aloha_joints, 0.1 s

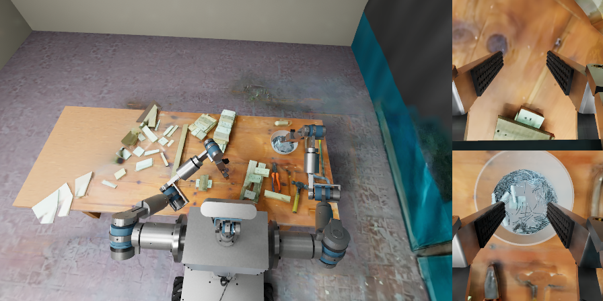R joints 156 -77 -101 -54 18 94 -1, 693 -354 101, 41 1 -91, 4 -100 0, 56. L joints -125 -107 136 -80 -24 103 7, 468 28 42, 1 -23 -97, -90 -43 9, 59. Camera -159 -1 1385, 51 2 -86, 6 -100 1
[-2.185, -1.861, 2.378, -1.390, -0.418, 1.802, 0.126, 0.63, 2.727, -1.335, -1.769, -0.936, 0.321, 1.648, -0.020, 0.60]

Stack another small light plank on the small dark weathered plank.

[-2.251, -1.886, 2.326, -1.251, -0.504, 1.712, 0.332, 0.62, 2.721, -1.332, -1.768, -0.931, 0.329, 1.645, -0.034, 0.61]
